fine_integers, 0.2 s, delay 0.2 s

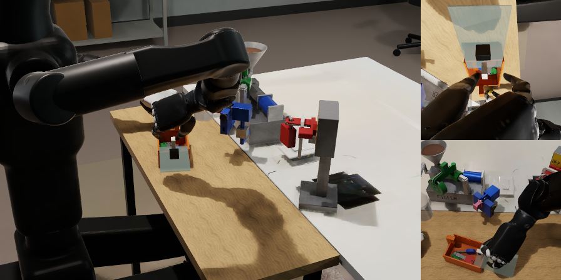R 312 21 105, 12 51 -85, -95 32 6, 37, tips 15 85 170, 14 137 190, 6 91 124, -9 97 116, -31 110 118. L 405 306 11, 36 36 -86, 71 -71 0, 15, tips -11 100 162, -12 141 168, -3 111 116, 11 112 111, 34 113 109. Camera -107 -1126 768, 37 79 -48, 91 -42 0
31172,2062,10496,-15518,21888,5048,3680,1505,8487,17037,1395,13655,18953,620,9143,12385,-851,9676,11621,-3051,11041,11829,40462,30591,1135,-26347,-10927,-7148,1456,-1098,10004,16160,-1207,14114,16805,-326,11053,11582,1088,11202,11094,3449,11349,10927

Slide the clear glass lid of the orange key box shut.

31248,153,10224,-15591,21882,4563,4321,1503,8502,17032,1394,13632,18951,620,9143,12385,-851,9676,11620,-3051,11041,11829,40462,30591,1135,-26347,-10927,-7148,0,-1107,9958,16175,-1207,14120,16807,-328,11054,11578,1088,11202,11094,3449,11349,10927
